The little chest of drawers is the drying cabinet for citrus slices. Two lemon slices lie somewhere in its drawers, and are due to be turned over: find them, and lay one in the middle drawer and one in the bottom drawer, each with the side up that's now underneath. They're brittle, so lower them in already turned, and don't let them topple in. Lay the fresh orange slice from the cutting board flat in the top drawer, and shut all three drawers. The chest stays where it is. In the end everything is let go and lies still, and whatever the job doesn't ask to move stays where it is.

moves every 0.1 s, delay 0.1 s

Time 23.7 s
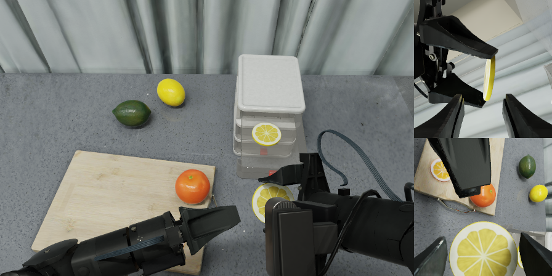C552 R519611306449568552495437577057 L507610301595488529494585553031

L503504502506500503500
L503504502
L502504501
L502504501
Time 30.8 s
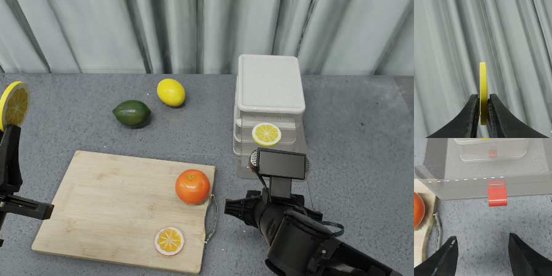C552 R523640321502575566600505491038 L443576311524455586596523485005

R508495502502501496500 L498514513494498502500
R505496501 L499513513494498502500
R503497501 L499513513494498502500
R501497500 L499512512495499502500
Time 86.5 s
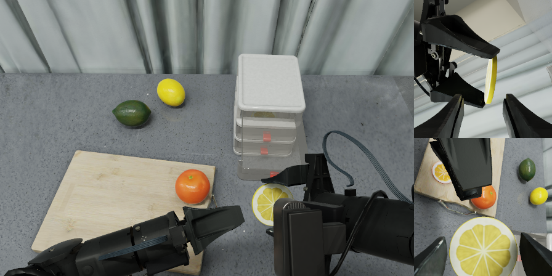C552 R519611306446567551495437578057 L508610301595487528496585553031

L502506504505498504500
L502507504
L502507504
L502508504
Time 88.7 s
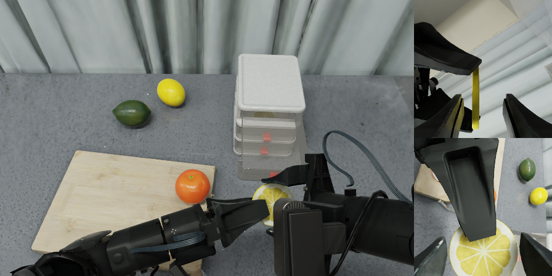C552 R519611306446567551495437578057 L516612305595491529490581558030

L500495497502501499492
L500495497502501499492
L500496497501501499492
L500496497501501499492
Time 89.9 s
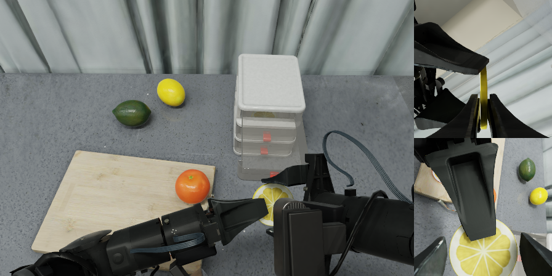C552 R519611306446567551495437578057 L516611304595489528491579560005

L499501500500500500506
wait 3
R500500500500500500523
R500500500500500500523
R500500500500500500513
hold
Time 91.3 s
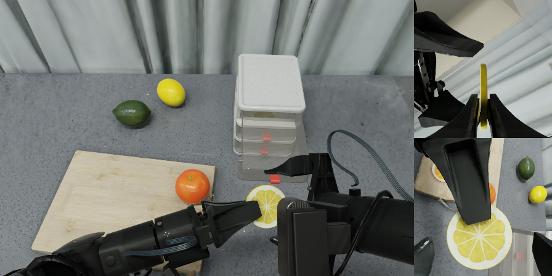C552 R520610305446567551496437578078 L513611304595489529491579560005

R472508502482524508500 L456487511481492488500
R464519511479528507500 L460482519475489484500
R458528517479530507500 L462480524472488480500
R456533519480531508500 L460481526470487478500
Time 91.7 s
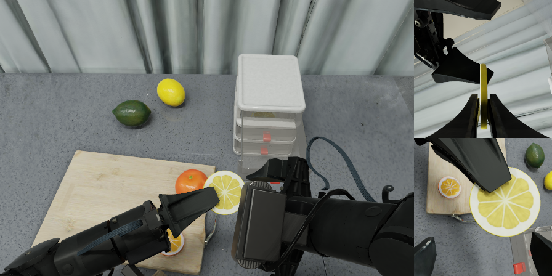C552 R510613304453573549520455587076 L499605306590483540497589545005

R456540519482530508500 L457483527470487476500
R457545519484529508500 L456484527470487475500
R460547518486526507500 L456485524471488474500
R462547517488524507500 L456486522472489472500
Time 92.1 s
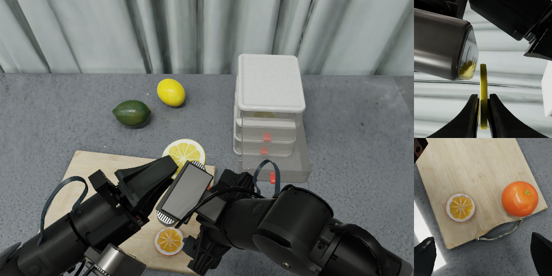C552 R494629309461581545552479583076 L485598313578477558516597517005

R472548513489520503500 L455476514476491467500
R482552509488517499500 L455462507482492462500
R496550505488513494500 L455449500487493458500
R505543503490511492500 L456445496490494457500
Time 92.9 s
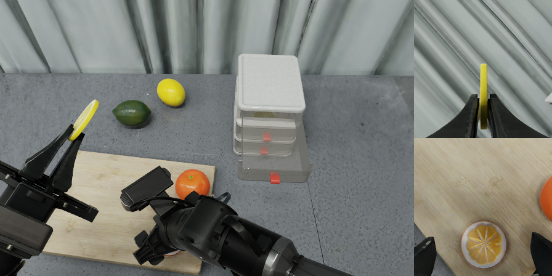C552 R480651314468586539574498567076 L456584316544462582577563488005

R507487501504499499500 L465495502488496469500
R507487501504499499500 L469498504489497473500
R507488501504499499500 L477502507491497481500
R506491501503499499500 L484505509492498487500
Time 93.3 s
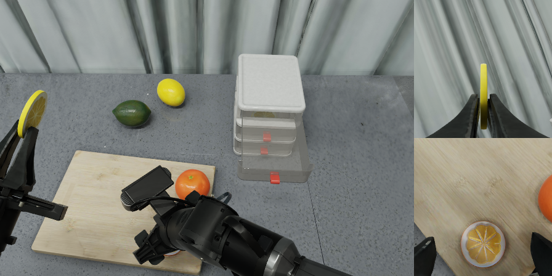C552 R480650314468586540575497567076 L446579313528457586594532485005

R504495500 L491507510493498494500
R502499500 L494508511494498498500
L496509513494498500500
L497508513495498501500
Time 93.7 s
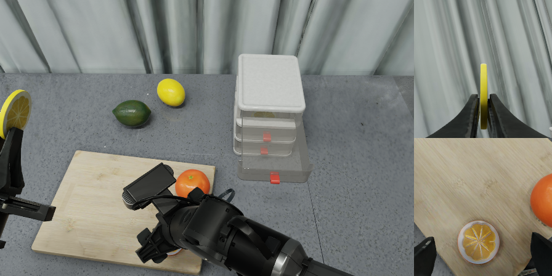C552 R481648314468585541574495567076 L443578311524457587596522485005

L498508512495498502500
L499508512495498502500
L499507511496499502500
L500506509497499502500
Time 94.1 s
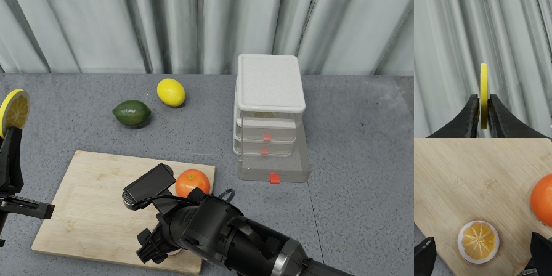C552 R481648314468585541574495567076 L442579312523458588596522486005

L500503506
L500501503
hold
hold
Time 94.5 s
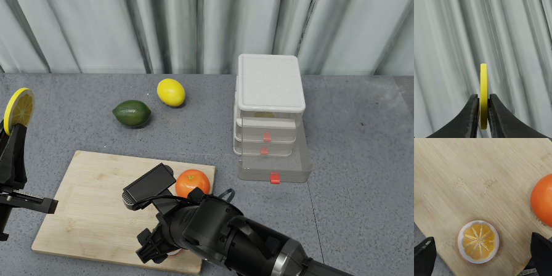C552 R481648314468585541574495567076 L442580314522461589596524486005

hold
hold
R499504500500500500495
R499508500499500500495
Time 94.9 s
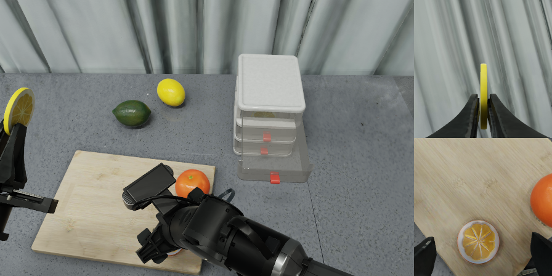C552 R481648314468585541574495567075 L442580314522461589596523486005

R497518500499500499500
R494526502
R492533502498501499500
R491537501
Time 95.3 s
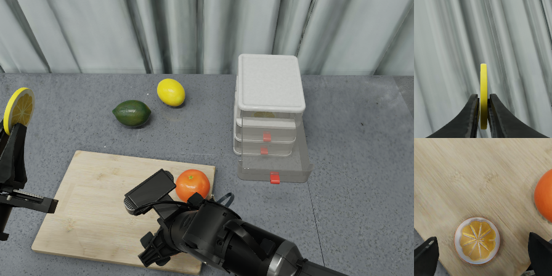C552 R482653314470586540573494568071 L442580314522461589596523486005

R493529501
R494521501
R495513501
R496510500
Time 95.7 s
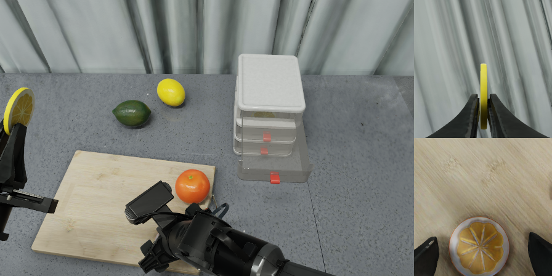C552 R481662315471587539574494567071 L442580314522461589596523486005

R496508500
R497506499
R497504499
R497503499
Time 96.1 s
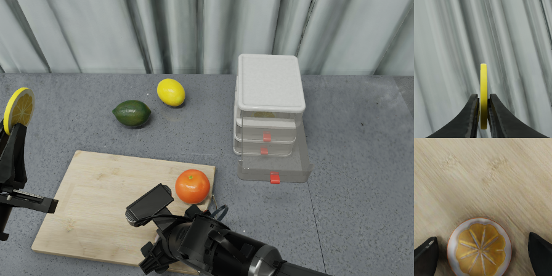C552 R480664315471587540574494567071 L442580314522461589596523486005

R497503499
R497503499
R498503500
R499503500
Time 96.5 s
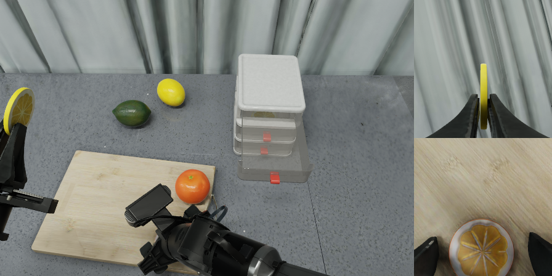C552 R480664315470587540574495567071 L442580314522461589596523486005

R500503500
R500502499
R501502499
R501502499
R501502499
R501502500
R501502500
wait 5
R500501500499500499495
R501501499499500499495
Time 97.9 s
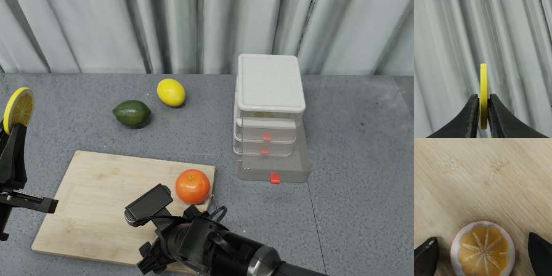C552 R479664315470587540574495567070 L442580314522461589596523486005

R501501500500500499492
R502501501500500499492
R502501500500500499492
R502501500499500499492
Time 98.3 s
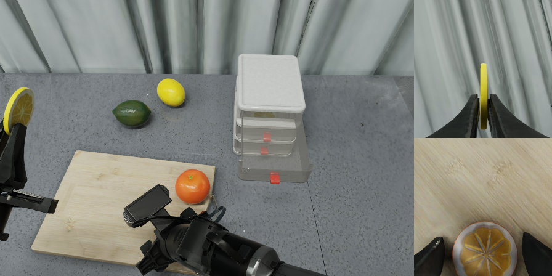C552 R479664315469587540574495567060 L442580314522461589596523486005

R502501500499500499492
R502501500500500499492
R502501500500501499492
R502501500499501500495
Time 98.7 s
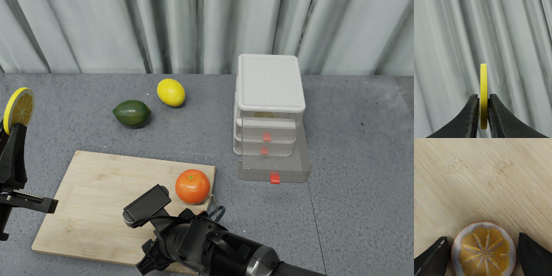C552 R479664315469587540574495568054 L442580314522461589596523486005

R502501500499501500506
R502501500
R502501500
R502501500
R502501500
R502501500
R502501500
hold
R502501500
R502495500
R502489500
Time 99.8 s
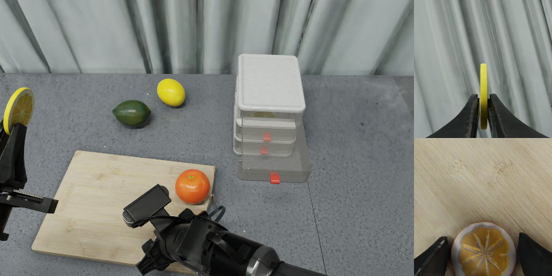C552 R479664315469587540574495568054 L442580314522461589596523486005

R503473500
R502457499
R505439500503504504500
R508424502506507507500
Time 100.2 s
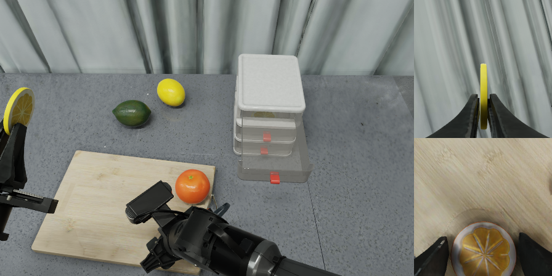C552 R483661314476590536575493566054 L442580314522461589596523486005

R517417504508513509500
R525417506509517509500
R534421511509521509500
R539425516509522508500
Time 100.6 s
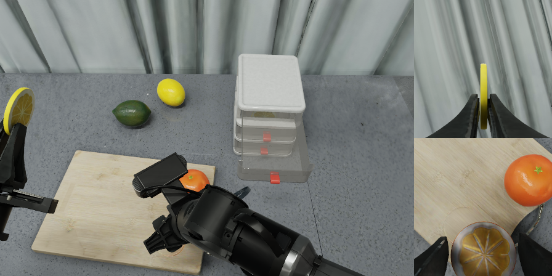C552 R489640314479588543584493554054 L442580314522461589596523486005

R547438526510524507500
R552449534510524506500
R554464543509524505500
R553473548507523504500
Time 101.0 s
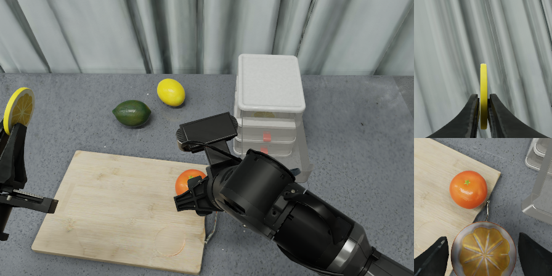C552 R505625321490585552596493529054 L442580314522461589596523486005

R548483553507521503500
R543490556507519503500
R534497552505515502500
R526498547504512502500
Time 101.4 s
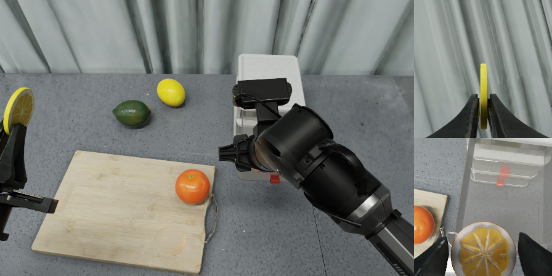C552 R523624336504585553600493504054 L442580314522461589596523486005

R515493536505508502500
R507490526506504503500
R501487515506501503500
R498485509507500502500
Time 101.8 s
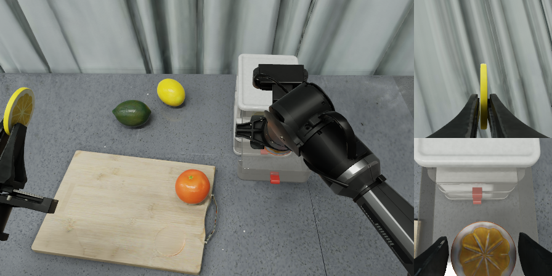C552 R529628346510586551599493493054 L442580314522461589596523486005

R496484507507499502500
R496483506507499502500
R496483506507499502500
R496483506507499502500
R496486505506499502500
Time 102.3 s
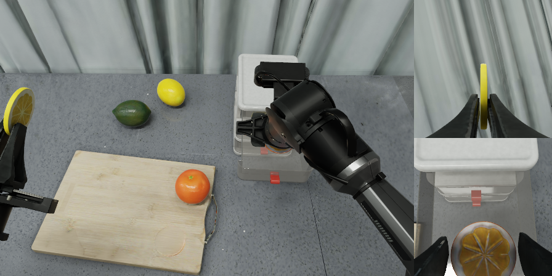C552 R529627347509585551600494492054 L442580314522461589596523486005

R497489503505499501500
R498492502504499501500
R499494501
R500496500
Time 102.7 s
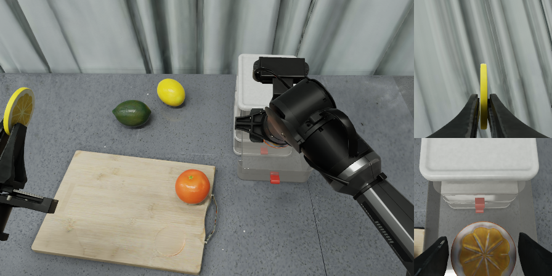C552 R529625348508583555600495493054 L442580314522461589596523486005

hold
hold
hold
hold
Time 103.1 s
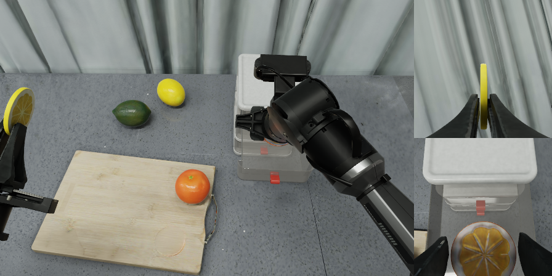C552 R529624348508582556600495493054 L442580314522461589596523486005

hold
hold
R500507501498500500500
R500512502496500500500
R499523504494500500500
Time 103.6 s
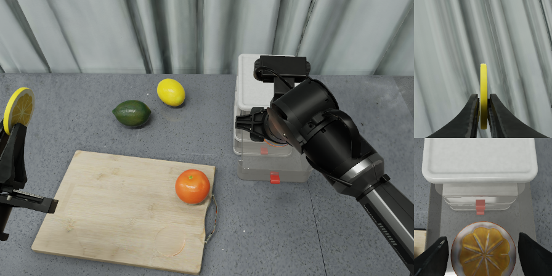C552 R529624348508583556600495493054 L442580314522461589596523486005

R499534506491501500500
R499540506492500500500
R499539505493500500500
R499530503496500501500
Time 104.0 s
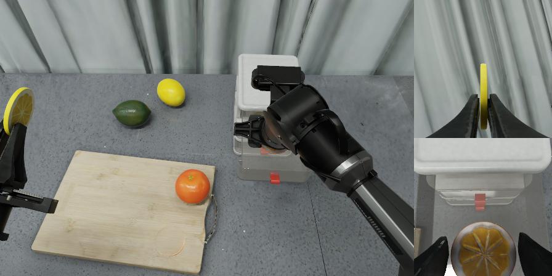C552 R529633349508586551600495493054 L442580314522461589596523486005

R499522502
R500515501
R500511501
R501508500
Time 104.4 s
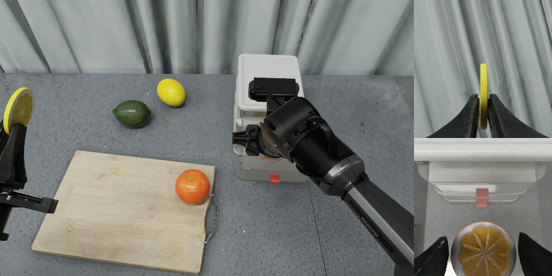C552 R528638350507586550600495494054 L442580314522461589596523486005

R501506500
R502505500
R501505500
R501505500
R501504500
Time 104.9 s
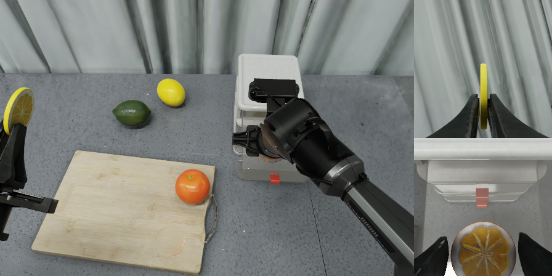C552 R528639350507586550600495494054 L442580314522461589596523486005

R501504500
R500502499
hold
hold
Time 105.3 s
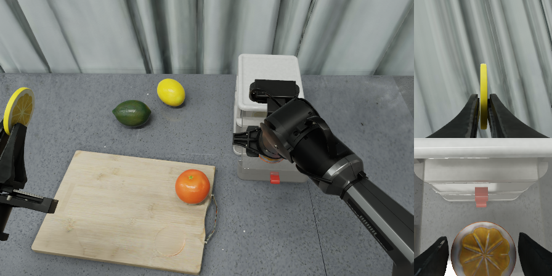C552 R528640350507587549600496493054 L442580314522461589596523486005

hold
R500500499500500499514
R500500499500500499505
hold
hold
